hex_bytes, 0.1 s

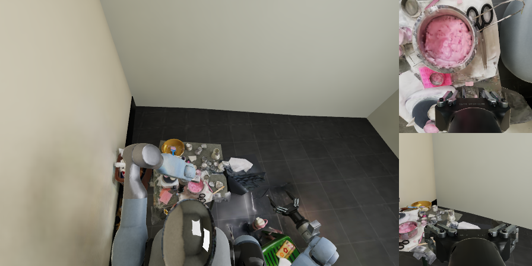R 451 951 351, -34 25 91, 93 -4 36, 103. L -100 1205 456, -21 98 2, -8 0 -100, 33. Camera 1253, 3 78 62, 100 -3 0

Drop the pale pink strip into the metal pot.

8008008008008008000007FE80B859800800800AF5
